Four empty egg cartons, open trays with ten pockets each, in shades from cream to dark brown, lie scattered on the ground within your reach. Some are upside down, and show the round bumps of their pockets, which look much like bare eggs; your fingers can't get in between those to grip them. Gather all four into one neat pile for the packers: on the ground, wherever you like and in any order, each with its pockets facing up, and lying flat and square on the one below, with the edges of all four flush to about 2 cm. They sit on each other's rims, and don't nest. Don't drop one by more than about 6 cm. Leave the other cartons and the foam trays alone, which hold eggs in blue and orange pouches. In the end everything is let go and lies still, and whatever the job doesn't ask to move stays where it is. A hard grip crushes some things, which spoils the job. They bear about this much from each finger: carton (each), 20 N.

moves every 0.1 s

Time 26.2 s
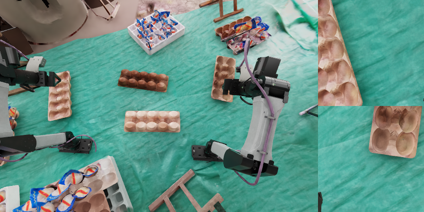C568 R584649330504587549600500491090 L359650343502588547600500494090

R493507497498491501492 L512507495501507499492
R485513494497482502492 L523513491503514497492
R473525489495469504483 L541522484505525495483
R465532485495460506488 L552522482510533493488
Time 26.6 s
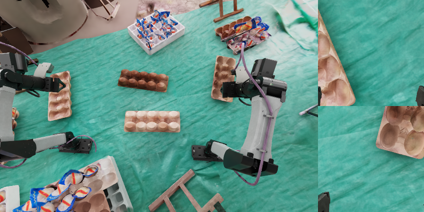C568 R580655329495589545600501508074 L366658338511590543598497481074

R458536481497453508493 L562524482513539492493
R453537480499448511500 L566526483514541491500
R449540479503446513500 L568528485515542489500
R448542479506445516500 L567530486515542488500
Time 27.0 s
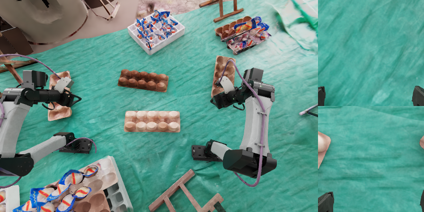C568 R568669323469590531585512552070 L385671329535585539583491445071

R446545479510446519500 L566530487516542487500
R445544480514447522500 L567529487517541486500
R444547482518450525500 L567528487517541485500
R443549482521452527500 L566528487517540484500
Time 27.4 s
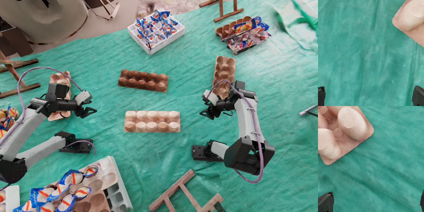C568 R554688316441579514547520586070 L403687320557579524553488416071

R448548485523459528500 L565528488517538483500
R452544488524465528500 L564529488517537482500
R461536494523474525500 L559527491516533482500
R468530497522480522500 L554523494516529482500
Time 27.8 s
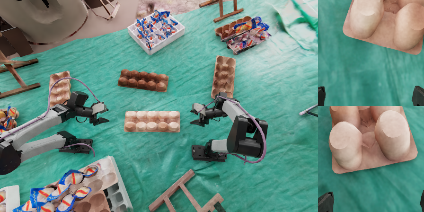C568 R541706310422563501511512599070 L419704312570571505520488403071

R478516501517488516500 L546515499515524482500
R485507502512493512500 L540511501514520483500
R491497501507497509500 L529501504512514485500
R492495498502498507500 L520494505510509488500
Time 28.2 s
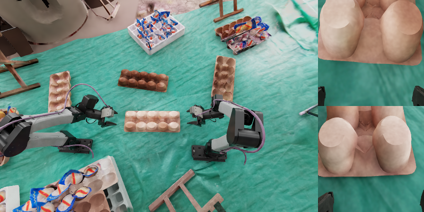C568 R538710312418557503502498600070 L428712310576565497503493400071

R493495494498499507500 L513488505508506490500
R493495492496500506500 L510488502506505492500
R493495491495500506500 L507492499504505494500
R494495490495500506500 L506494498502504495500
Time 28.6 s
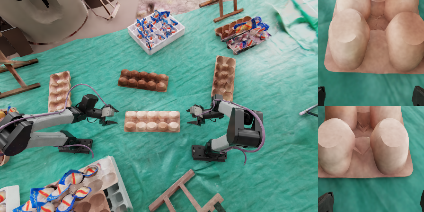C568 R538710313417556504502496600070 L429710312579562499501498400071

R494495491495500505500 L505495497501504496500
R496496492495500504500 L504496497501503497500
R497497494496500502500 L502497497500502498500
R499499495497500501500 L501499498
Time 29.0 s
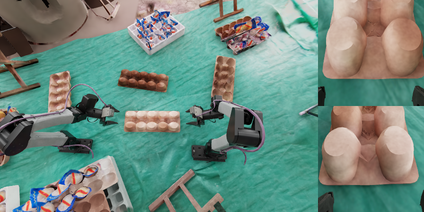C568 R537709311415553502502499600070 L430709312581559498498499400071

R500500497
hold
hold
hold
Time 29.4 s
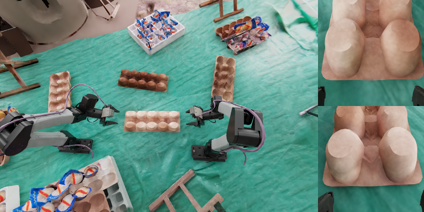C568 R536709310415552501502501600070 L431709311581559497498499400071

hold
R497515501 L502515500
R493530501 L504530499
R488537501 L509536499
R485535507504501499500 L514531503
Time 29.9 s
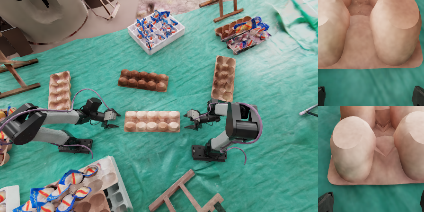C568 R534717306415552496500506600070 L431720307579561492495493400071

R484521515507502499500 L522512512506498497500
R482511519507502500500 L524502516507496497500
R485502520507503500500 L518501512503495500500
R487499517505503501500 L514500512502494502500
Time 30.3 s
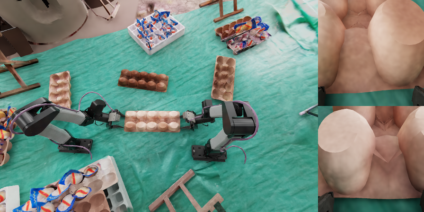C568 R529722307415553497500505600070 L437721308582558493493498400070

R489493512504502503500 L515492513503496499500
R487489510506499505500 L519484513505499495500
R484482507506497509500 L525473511508503491500
R481475504505495514500 L531462511510507486500
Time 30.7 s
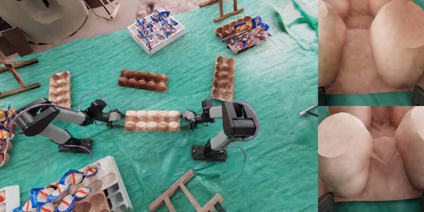C568 R529721308415553499503507600070 L437721309581558494495497400070

R479466509505495514500 L526455513509508486500
R477458514505496515500 L522449515508509486500
R473451522506496516500 L518444522508510484500
R472449527507496517500 L516440526510512481500
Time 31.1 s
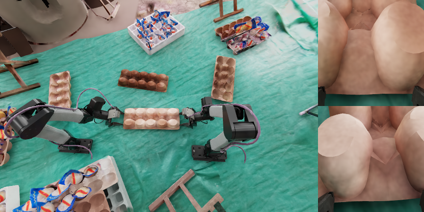C568 R527718311415553499503506600070 L436719312580559496498495400070

R471451530506496517500 L513442527509515479500
R469453530506495518500 L511444526508515479500
R468456531506495518500 L510446527507515478500
R467458531505494518500 L509451526505515479500
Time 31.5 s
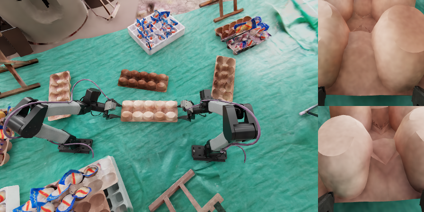C568 R524711321413550502504503600070 L432712322584555497498498400070

R466462530505494517500 L508456525504515479500
R465463530505493517500 L507460524503514480500
R465465526506493517500 L508463521503513481500
R466466524506492517500 L508466519503513481500
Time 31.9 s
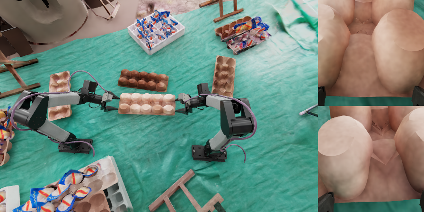C568 R520707331412548504506504600070 L429707335588548495496497400070

R467469519507492517500 L510469516503511483500
R468470516507491516500 L511472515503510484500
R471471508507490515500 L514474506503510486500
R473471504507490515500 L515475500503510487500
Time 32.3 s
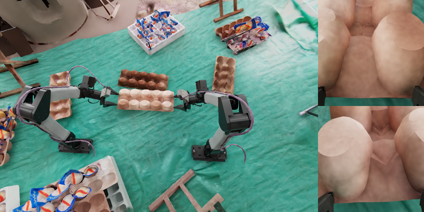C568 R518707337411546505507504600070 L427706341590544494494498400070

R474472499507490515500 L516476495503509488500
R474472498507490514500 L517477493502509488500
R475473498508490514500 L517477493502509488500
R475473498508490514500 L517477493502509488500
R475473497508490514500 L517477493502509488500
R475473497508490514500 L517477493502509488500
R476466499508489518500 L516470495501509483500
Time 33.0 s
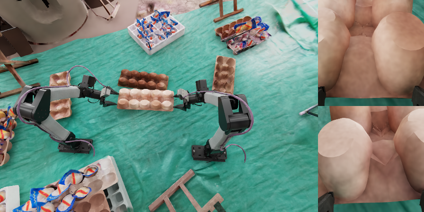C568 R518706337411545505508505600070 L427706342590544494494499400070

R477459501508489523500 L515463496500510479500
R478456504505489525500 L515460499498510477500
R480455506504490525500 L515459502497509477500
R482455508499492525500 L516460503492508478500
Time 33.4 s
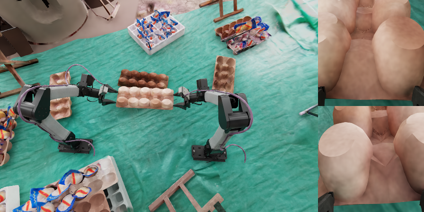C568 R518702339407536504507509599070 L427701344594534493494496400070

R482456507495493524500 L515460503487507479500
R483457508490493523500 L515462503481506481500
R483458509486494522500 L514464504477505483500
R483458510480495519500 L514466506472504486500
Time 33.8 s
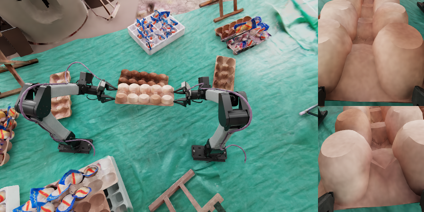C568 R518697342403523503508522597070 L427696346597522491495483402070

R483462510475496516500 L514466507467504489500
R483464513472496513500 L515468509465503491500
R483466514472497512500 L516471510464503494500
R483471511471497510500 L516478505463502496500
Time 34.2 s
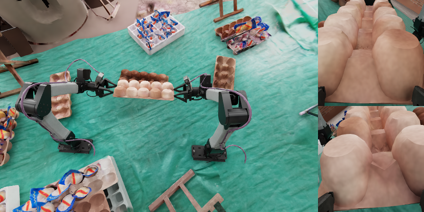C568 R518690346401510502507556582070 L427687352599508490496449414070

R483475506471498508500 L516486500462502497500
R484482499468498507500 L516493493459502498500
R484485497468498506500 L515495492459502499500
R484487496467498506500 L515494492458501499500
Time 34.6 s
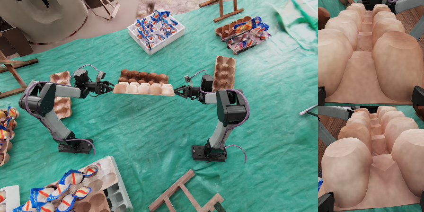C568 R518690347400504503505584554070 L427688352600503492497420441070

R484487495466499505500 L515493492458501500500
R484487495467499504500 L515494492458501500500
R484486495467500504500 L515494492459501501500
R484488498468501503500 L515496494459500501500
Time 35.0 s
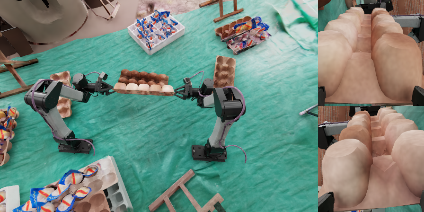C568 R518691346400501504502599514070 L426689351600500493499402479070

R484491499467503502500 L516499495458498502500
R484494499465506501500 L516502496457495504500
R484496499463509499500 L515504496455492505500
R485496499462512497500 L515503495454489507500
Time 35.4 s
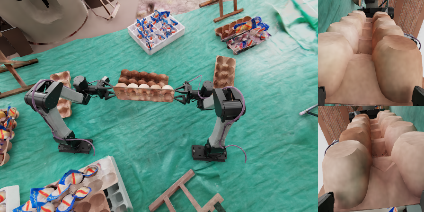C568 R518693344400502506501597477070 L426692350600501496502401517070

R485493499462513495500 L514498495455488509500
R486494496461514492500 L514498491455487512500
R486498490459514490500 L513502487454487514500
R485500484459513487500 L512504482453487517500
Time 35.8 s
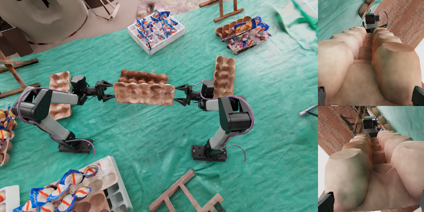C568 R518691343403514520498576436070 L426690349599513510505420560070

R485502480459511485500 L511506479453488519500
R484505480460509484500 L512509477455490521500
R483505482462507484500 L513509479457492521500
R482504485464504484500 L514508481459494521500
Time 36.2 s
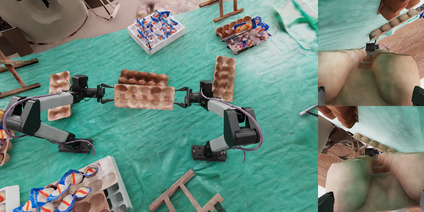C568 R518695339411540522496542409070 L426694345591538513507453588070

R480502486466502485500 L515507482460496520500
R478499490472499486500 L517504484466498518500
R476500493477498488500 L520503487471500516500
R474504495483496490500 L522507488477501513500
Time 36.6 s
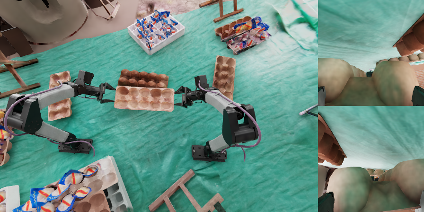C568 R518699338421560513495515401070 L426698344580559506508479597070

R471503496488496492500 L525506489482501511500
R469500500495495494500 L526504491488502508500
R467498504500495496500 L528502496493502507500
R465496509505495497500 L531500500498502505500
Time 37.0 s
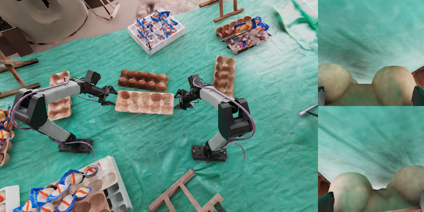C568 R519708335437577500494496400070 L425708341564577496509497600070

R463496513509495499500 L533499503501502503500
R461492517511494502500 L535495505503502499500
R459489520512494506500 L537492508504503495500
R458487522513493511500 L537490510504503491500
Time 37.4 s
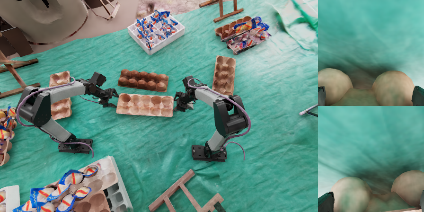C568 R519714333447585497494493400070 L425714340553585495509500600070

R459487522514493514500 L538488511505503487500
R460488522514493515500 L536491509504503487500
R460490520513493515500 L534496508503503487500
R460489520513493515500 L534494507504503487500
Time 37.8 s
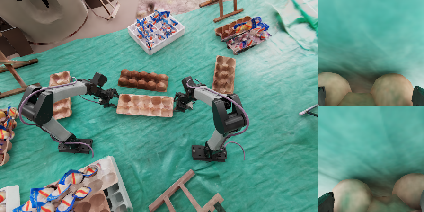C568 R519716333449586497493492401070 L425716340552585495509501600070

R461488519513493515500 L534492507504503487500
R461488519513493515500 L534488506504503487500
R461485518513493516500 L533487505503503487500
R461485518513493516500 L533487505503503487500
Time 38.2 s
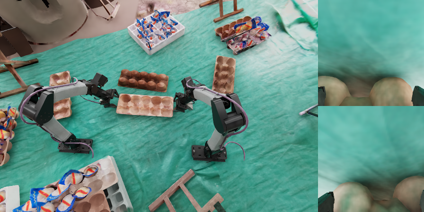C568 R519717333449586497494492401070 L425717341552585495509501600070

R462485518513493516500 L533487505503503487500
R462484518513493515500 L533487505503503487500
R462484518513493515500 L533487505503503487500
R462484518513493515500 L533487505503503487500
R476490517511496509500 L518494505502500494500
R491497516510498503500 L502501504500498501500
R498497515509499501500 L497500504500497502500
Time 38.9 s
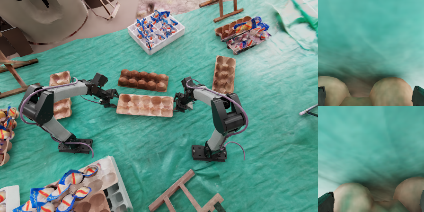C568 R519718333449586497494493400070 L425717341552585495509501600070

R504497513507500500500 L491500504500497502500
R508486512507499500500 L486490504500497502500
R513476512507499500500 L482479503500498502500
R512465514510496501500 L482468505502502502500
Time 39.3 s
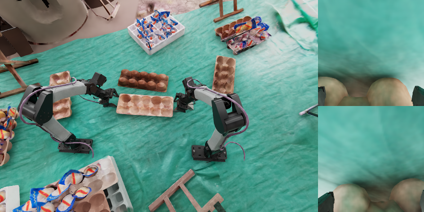C568 R520717333449586496495492400070 L424717342552585496508500600070

R510455519514492502500 L484459507505508500500
R504455524520485503500 L489458511509516498500
R501459524522479504500 L489462512512523498500
R501470525527472505500 L489473513516531497500
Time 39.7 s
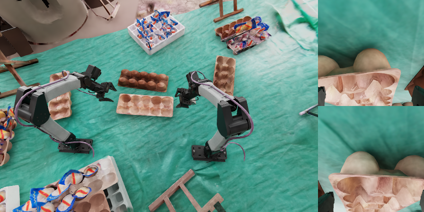C568 R521706337446584500509505401070 L422704348555583499522487597070

R500476528531466505500 L490481515519537496500
R499483531536462506500 L490492517522541495500
R498487534538460506500 L490498519523544495500
R497492535540459506500 L490498519526545494500
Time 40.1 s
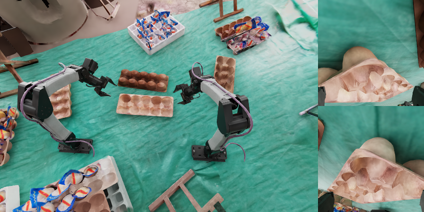C568 R521702342439579501540532414070 L420701356560580496554463576070

R497492537543459506500 L491496521529545493500
R496491539545460506500 L492496521530545492500
R496490541547460506500 L492496521531544491500
R496490542549461506500 L493498522532543491500
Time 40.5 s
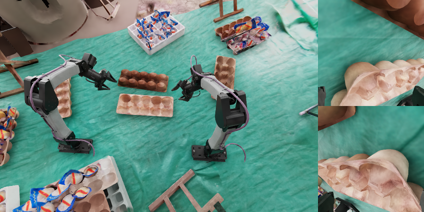C568 R521703348434575501562555444070 L419700364565576494572442539070

R496490542550462506500 L492498521533542490500
R496491541551462506500 L493498522534541490500
R496490542552463506500 L493498522535541489500
R496490543553464505500 L493499522536540489500
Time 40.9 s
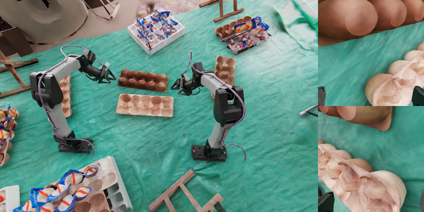C568 R520703355428569503569572492070 L418700373570571493570430487070

R496490542554465505500 L493500522537539489500
R496491542554466505500 L493500521538537488500
R496491541555467505500 L493500521539536488500
R497492541555468504500 L493501522540535488500
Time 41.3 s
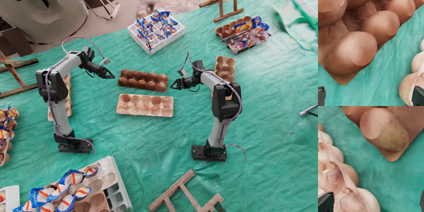C568 R519704363422562506556566549070 L416701383576564493544440433070

R497492540556468504500 L493501523540534488500
R497493540556470504500 L494503522540532488500
R497495539555471504500 L494505520539531489500
R498499535550476503500 L494509515534527490500
